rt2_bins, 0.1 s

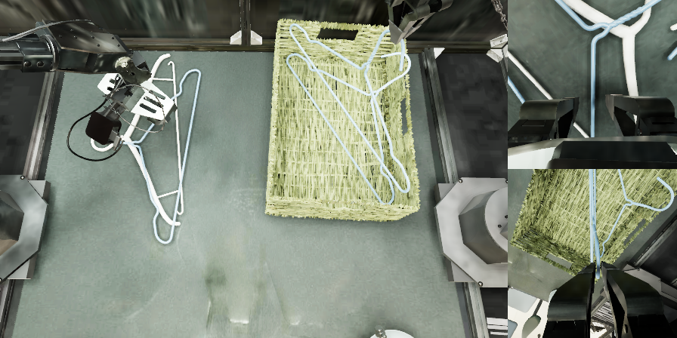R 220 -217 307, -7 9 -99, 48 -87 -11, 3. L 238 187 22, 1 -1 -100, 48 88 0, 28. Camera -117 -18 710, 33 -1 -94, 1 -100 1

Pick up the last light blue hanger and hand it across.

0 128 126 118 131 130 128 255 128 128 128 128 128 128 114
